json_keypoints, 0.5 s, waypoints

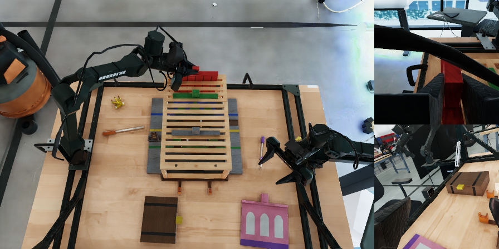R -89 -256 216, -54 84 -10, 82 49 -29, 80. L 295 -7 242, 1 -95 -31, -100 -1 0, 14. Camera -297 12 1047, 41 1 -91, 2 -100 0
{"right": {"points": [-24.5, -356.4, 227.9, -130.0, -280.5, 230.8, -48.1, -231.3, 201.8]}, "left": {"points": [293.5, 106.5, 279.8, 277.9, -7.7, 242.2, 311.8, -7.2, 242.1]}}

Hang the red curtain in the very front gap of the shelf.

{"right": {"points": [-24.5, -356.4, 228.3, -129.9, -280.5, 231.2, -48.1, -231.3, 202.1]}, "left": {"points": [290.6, 105.4, 407.8, 282.2, -8.9, 370.8, 302.2, -8.6, 370.8]}}
